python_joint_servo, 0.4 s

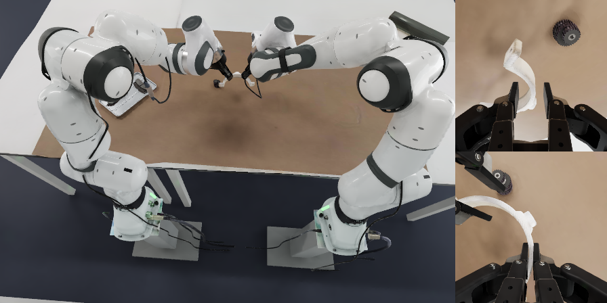R joints 10 18 25 -119 3 156 -27, 540 -1 91, 20 32 -93, 86 -51 1, 7. L joints -13 8 -22 -130 -16 159 -142, 530 76 99, 24 -33 -91, 81 59 1, 32. Camera -285 29 969, 45 2 -89, 6 -100 1
right.servo_j([0.178, 0.317, 0.431, -2.071, 0.045, 2.730, -0.469])
right.gripper.move(0.007)
left.servo_j([-0.234, 0.145, -0.376, -2.262, -0.284, 2.782, -2.479])
left.gripper.move(0.032)

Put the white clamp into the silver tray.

right.servo_j([0.177, 0.316, 0.432, -2.074, 0.045, 2.732, -0.469])
right.gripper.move(0.000)
left.servo_j([-0.239, 0.177, -0.378, -2.244, -0.269, 2.802, -2.498])
left.gripper.move(0.000)
